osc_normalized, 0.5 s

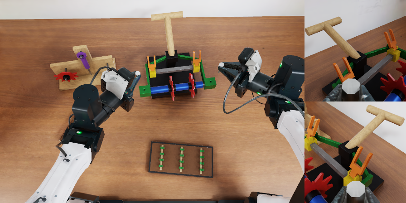R 399 -160 217, 61 75 -25, 78 -62 6, 13. L 362 101 233, 77 -61 -19, -63 -78 -6, 13. Camera 25 41 881, 37 2 -93, 0 -100 -2

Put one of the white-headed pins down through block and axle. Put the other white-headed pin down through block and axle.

[0.000, 0.004, -0.100, 0.002, -0.001, -0.001, 1.00, 0.001, 0.000, -0.098, 0.003, 0.009, 0.006, 1.00]
